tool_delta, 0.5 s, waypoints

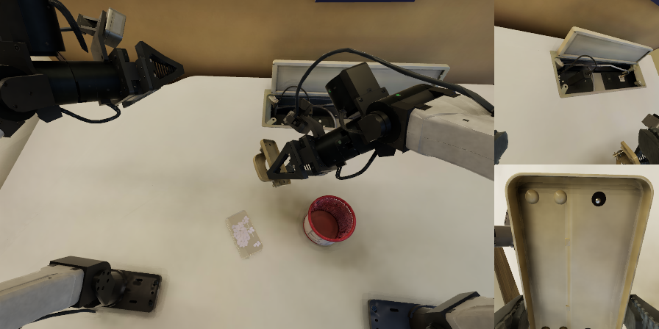R 47 432 189, -78 61 -13, 54 76 36, 52. L -167 313 327, 66 52 55, 73 -61 -30, 81. Camera 566, -5 90 43, 100 5 0

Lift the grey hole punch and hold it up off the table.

R490416468544510475459 L470571514453500499500
